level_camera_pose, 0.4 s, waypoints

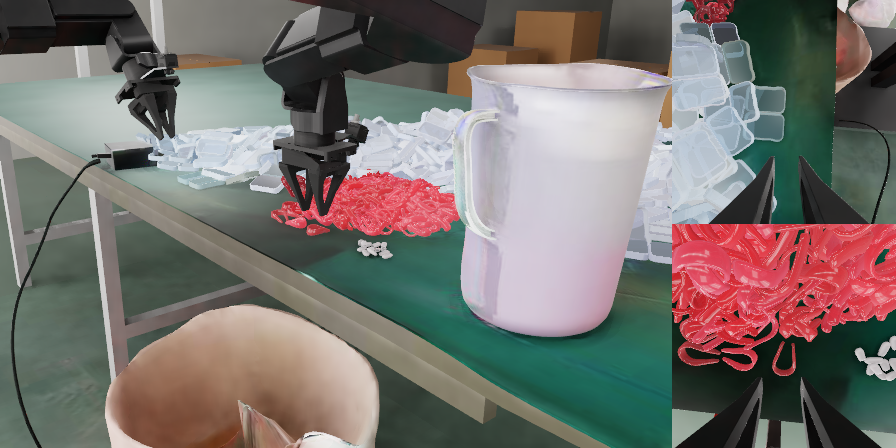R -28 295 919, 0 100 0, 76 0 -65, 31. L -300 250 1197, 39 83 -39, -71 0 -71, 19. Camera 337, 0 33 94, 100 -1 0
R493574480500600500576500435031 L425563549539583461429500429019

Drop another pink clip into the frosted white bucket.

R493580480500600501576500435032
